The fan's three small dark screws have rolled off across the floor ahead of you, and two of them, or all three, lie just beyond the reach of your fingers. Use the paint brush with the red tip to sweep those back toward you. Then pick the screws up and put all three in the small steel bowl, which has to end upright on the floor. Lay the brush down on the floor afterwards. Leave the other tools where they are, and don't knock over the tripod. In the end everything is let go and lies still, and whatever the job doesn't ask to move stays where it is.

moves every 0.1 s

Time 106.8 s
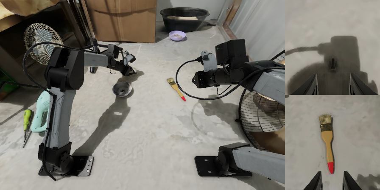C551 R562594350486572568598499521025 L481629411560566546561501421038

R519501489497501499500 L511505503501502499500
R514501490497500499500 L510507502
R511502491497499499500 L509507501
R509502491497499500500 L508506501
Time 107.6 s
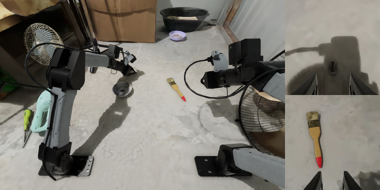C551 R570593347490573568599499516025 L482630411560565546560502420038

R504501493 L507505500
R501502494 L507505500
R499502495 L507505500
R499502496 L507505500
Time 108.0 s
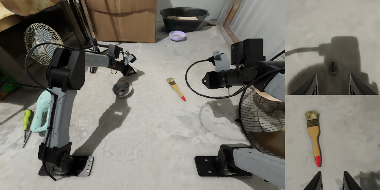C551 R570593347490573567599499516025 L482630411560565547560502420038

R500502496 L507506500
R500502496 L506505500
R500502496 L505503500
R500502496 L503500500
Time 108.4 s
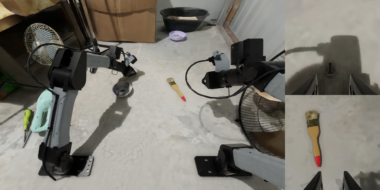C551 R571593347490573567599499516025 L483631411560565546560501420038

R500502496 L502499501
R499501496 L502499501
R499500497 L502499501
R499500498 L502500501
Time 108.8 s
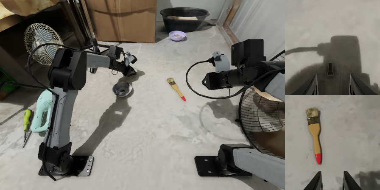C551 R570594346489574566598499517025 L483631411560565546560501420038

L502500500
L502500500
L502500500
L502500500
L502500500
L502500500
L502500500
L502500500
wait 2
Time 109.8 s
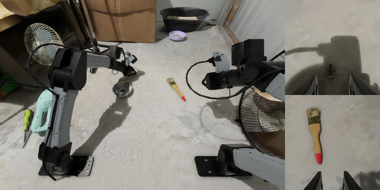C551 R570594346489574566598499518025 L483631412560565546559502420038

hold
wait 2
L501502501
L501504501
L502510503
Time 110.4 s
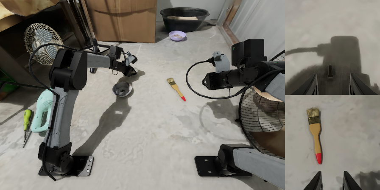C551 R570594346489574566598499518025 L484632412561565546559501419038

L503514503
L504517505
L504517505
L503512504
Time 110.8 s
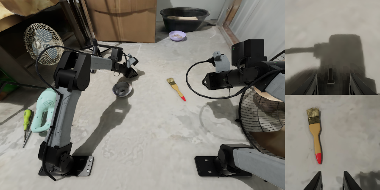C551 R570594346489574566598499518025 L485636413562564546559502419038

L501511502
L500511499
L499512498
L498511497497499501462
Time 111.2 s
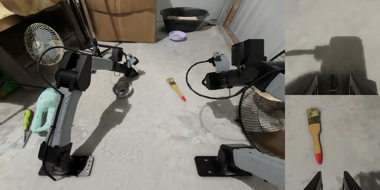C551 R570594346489574566598499518025 L486636414563563547558503419038

L497512497497499501462
L496511497497499502483
L496511497497499502494
L496511497497499502494
L496511497497498502494
L495504496497498502494
L494497495497498502494
L492478493497499502494
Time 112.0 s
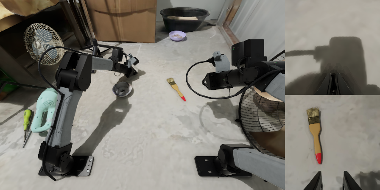C551 R570594346489574566598499518025 L487636414563562547558502418006

L489459491497499502494
L485442485496498503494
L484426483498497502494
L482430474499496503494
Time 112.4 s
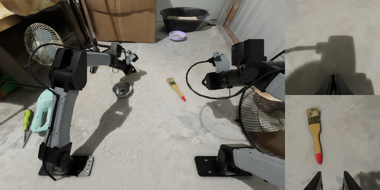C551 R570594346489574566598499518025 L485625410562565543558499418006

L478447466499494505494
L477472463496494507494
L474494459493492508494
L473503458492491509494
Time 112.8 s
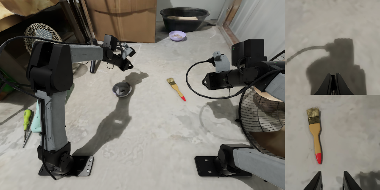C551 R570594346489574566598499518025 L481615401558568545561500420006

L471504453491490509494
L478495467495492507494
L480490468497492506494
L479493464497492507494
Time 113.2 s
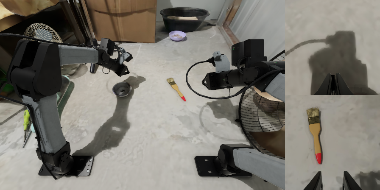C551 R570594346489574566598499518025 L475616390552574543565499424006

L476498457495491508494
L481496467497493507494
L482498473498493506494
L483503475498494505494
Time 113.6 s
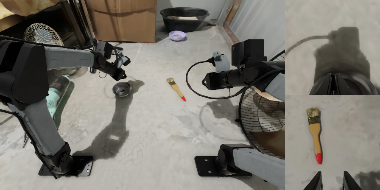C551 R570594346489574566598499518025 L472617380546578542568499427006

L482507474497494505494
L485504479499495504494
L487499484501495503494
L489496487501496503494
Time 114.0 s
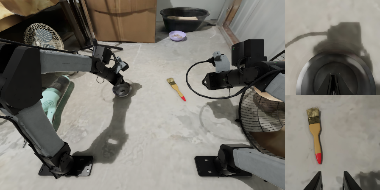C551 R570594346489574566598499518025 L469621374543581540570498429006

L490496490502496502494
L491498491502497502494
L490501490501497502494
L490501491501497502494
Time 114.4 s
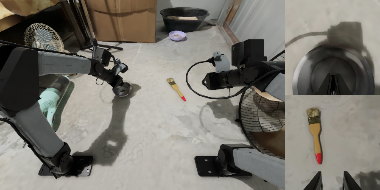C551 R570594346489574566598499518025 L468622372542581540570498429006

L491499492502497502494
L492497494502497502494
L492494495502497502494
L493493497502497501494
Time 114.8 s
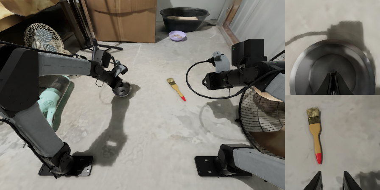C551 R570594346489574566598499518025 L468623371542581540571499429006

L493493496502497501494
L493493496502497501494
L493494496502498502494
L493494495502498502494
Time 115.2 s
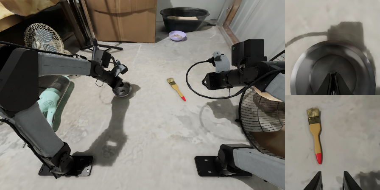C551 R570594346489574566598499518025 L468623371542581541571499429006

L493494495502498502494
L493494495501498502494
L493494495501498502494
L493494495501498502494
L493494495501498502494
L493494495501498502494
L493496495
L494499495
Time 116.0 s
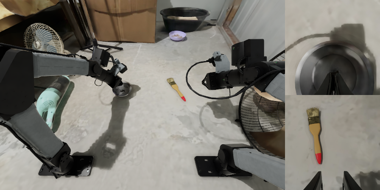C551 R570594346489574566598499518025 L467621371541580543571501430006

L496503496
L497505497
L497504497
L497504497
L497504497
L498504497
L497504497
L497504497
L497504497
L497504497
L498507498
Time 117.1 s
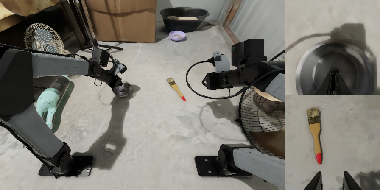C551 R570594346489574566598499518025 L467621371541581543572501430006

L499509498
L501515500
L502520502
L504525504
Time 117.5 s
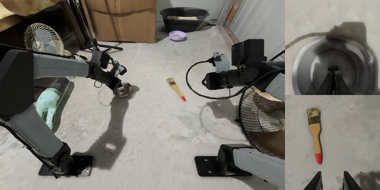C551 R570594346489574566598499518025 L466623370540581542572501430006

L506530505
L506527505
L505521505
L504512506
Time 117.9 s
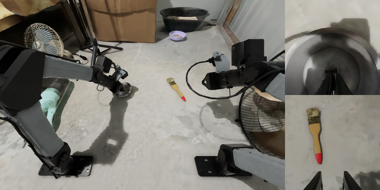C551 R570594346489574566598499518025 L467630370540582542572501430006

L504508506
L503508504501499499520
L503509502500500500520
L502510501499500500516
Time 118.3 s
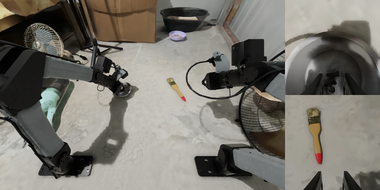C551 R570594346489574566598499518025 L467629370540581543572501431025

L502509502
L502509502
L502509502
L503503502500500499500
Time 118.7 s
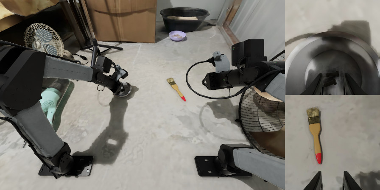C551 R570594346489574566598499518025 L467630370540581543572501431025

L503497503501500498500
L504481503504500496500
L505465504506500493500
L500450499508500492509
L495441493509501491509
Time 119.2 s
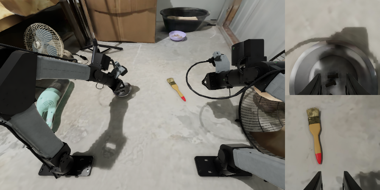C551 R570594346489574566598499518025 L468621371543576548572503431031

L484447479506501493522
L472460468502501495517
L471478467498501498523
L478488472496502499514
